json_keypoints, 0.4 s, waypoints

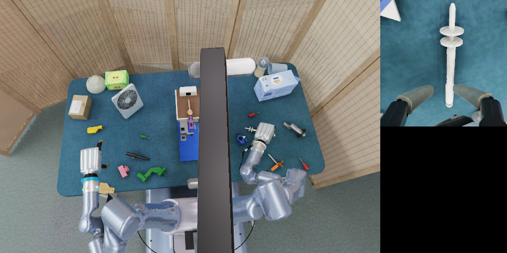R 382 -393 33, 15 -28 -95, 91 -34 25, 24, tips 3 75 131, 5 123 138, -7 87 84, -25 86 81, -44 91 80. L 281 381 213, 46 -24 -85, 89 14 44, 92, tips -1 41 137, -2 150 145, 11 83 87, 29 84 82, 48 90 80. Camera -38 22 1253, 37 -2 -93, -8 -100 -1
{"right": {"points": [363.6, -358.4, 146.7, 362.1, -385.2, 27.7, 401.8, -400.0, 38.6], "thumb": [3.0, 74.8, 130.8], "index": [5.2, 122.8, 137.6], "middle": [-6.9, 86.8, 83.8], "ring": [-25.1, 86.2, 80.7], "little": [-44.3, 91.0, 80.2]}, "left": {"points": [225.4, 409.4, 316.0, 330.8, 388.9, 238.3, 231.1, 373.2, 188.6], "thumb": [-1.4, 40.6, 136.6], "index": [-1.7, 150.0, 144.7], "middle": [11.1, 82.8, 87.0], "ring": [29.0, 83.6, 82.3], "little": [47.7, 89.6, 80.0]}}

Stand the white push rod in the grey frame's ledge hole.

{"right": {"points": [379.7, -347.6, 133.6, 379.7, -374.3, 14.9, 416.7, -388.0, 24.9]}, "left": {"points": [225.5, 409.3, 316.0, 333.2, 389.1, 239.5, 228.7, 372.9, 187.4], "thumb": [-1.4, 41.4, 136.8], "index": [-1.6, 149.3, 144.9]}}
